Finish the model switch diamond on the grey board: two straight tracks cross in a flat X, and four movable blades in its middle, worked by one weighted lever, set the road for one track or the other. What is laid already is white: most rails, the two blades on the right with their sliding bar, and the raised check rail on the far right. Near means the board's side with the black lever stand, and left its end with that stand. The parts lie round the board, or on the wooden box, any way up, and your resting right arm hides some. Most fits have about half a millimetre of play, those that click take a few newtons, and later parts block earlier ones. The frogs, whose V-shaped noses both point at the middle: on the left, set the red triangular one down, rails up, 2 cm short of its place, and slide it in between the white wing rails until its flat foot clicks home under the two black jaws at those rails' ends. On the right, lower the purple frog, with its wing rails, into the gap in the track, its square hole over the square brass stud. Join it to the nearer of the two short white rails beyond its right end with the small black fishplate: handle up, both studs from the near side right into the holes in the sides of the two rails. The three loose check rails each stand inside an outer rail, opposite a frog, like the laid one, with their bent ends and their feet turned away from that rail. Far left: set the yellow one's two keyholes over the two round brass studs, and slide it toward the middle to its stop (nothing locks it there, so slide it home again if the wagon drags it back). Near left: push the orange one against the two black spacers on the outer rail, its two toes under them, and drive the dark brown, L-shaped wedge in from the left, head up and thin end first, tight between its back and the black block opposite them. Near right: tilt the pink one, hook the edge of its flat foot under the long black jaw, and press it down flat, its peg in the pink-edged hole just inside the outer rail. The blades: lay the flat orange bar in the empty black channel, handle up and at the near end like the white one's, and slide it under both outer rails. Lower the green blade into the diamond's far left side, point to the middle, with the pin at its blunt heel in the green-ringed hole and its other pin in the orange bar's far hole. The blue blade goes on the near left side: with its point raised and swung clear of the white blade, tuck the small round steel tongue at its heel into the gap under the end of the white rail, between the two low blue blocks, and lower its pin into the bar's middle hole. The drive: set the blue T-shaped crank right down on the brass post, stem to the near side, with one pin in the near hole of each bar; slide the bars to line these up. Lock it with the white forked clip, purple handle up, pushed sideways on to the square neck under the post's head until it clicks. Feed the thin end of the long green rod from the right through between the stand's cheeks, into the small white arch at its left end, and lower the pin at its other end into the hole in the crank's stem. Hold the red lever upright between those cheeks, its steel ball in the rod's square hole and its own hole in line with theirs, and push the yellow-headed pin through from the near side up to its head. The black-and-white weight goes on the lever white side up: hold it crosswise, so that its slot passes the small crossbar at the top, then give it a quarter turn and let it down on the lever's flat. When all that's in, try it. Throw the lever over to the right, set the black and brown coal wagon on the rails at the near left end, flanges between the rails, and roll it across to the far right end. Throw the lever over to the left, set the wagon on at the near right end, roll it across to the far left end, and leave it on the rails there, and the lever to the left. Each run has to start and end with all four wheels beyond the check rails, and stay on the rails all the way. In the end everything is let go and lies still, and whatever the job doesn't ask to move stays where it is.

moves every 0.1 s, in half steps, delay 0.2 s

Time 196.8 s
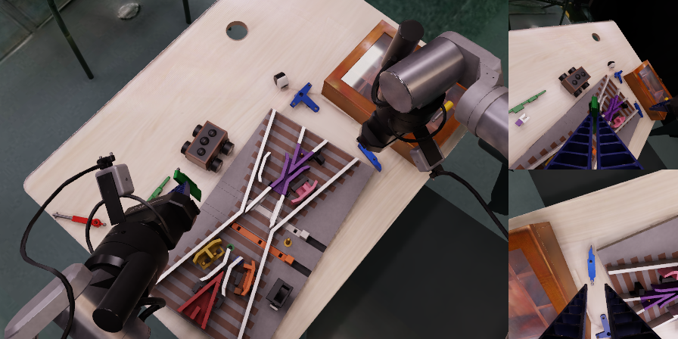C571 R556742343500600496418498443025e587645289 L471707315524558578584448513007e410665212

R506518499
R506512499
R504508499
R502504499e499512496
R502504499
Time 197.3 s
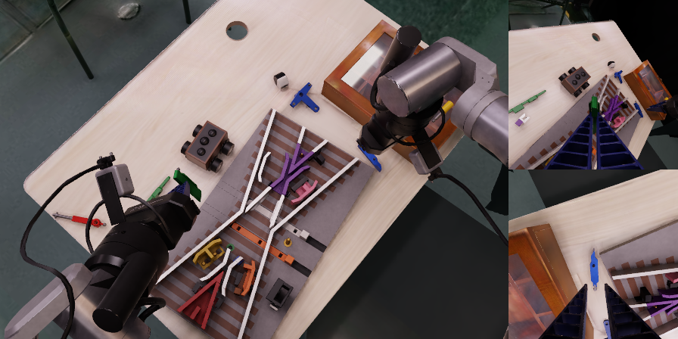C571 R556745343502600497417500444025e586646288 L471707315524558578584448513007e410665212

hold
hold
hold
hold
hold
